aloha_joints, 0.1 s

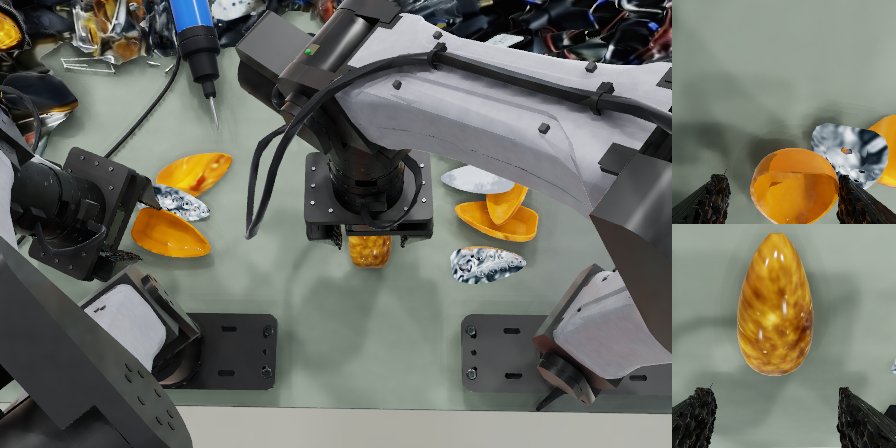R joints 53 91 52 -62 -10 50, 104 -1 52, -25 -3 -97, 2 -100 2, 57. L joints 39 67 28 -60 14 -29, 113 220 32, 4 -29 -96, 92 -36 15, 51. Camera -36 2 704, 22 4 -97, 1 -100 -4
[0.675, 1.165, 0.497, -1.044, 0.250, -0.503, 0.54, 0.917, 1.581, 0.916, -1.082, -0.177, 0.868, 0.61]

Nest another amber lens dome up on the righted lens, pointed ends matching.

[0.674, 1.170, 0.498, -1.028, 0.267, -0.510, 0.49, 0.917, 1.561, 0.937, -1.117, -0.175, 0.867, 0.62]
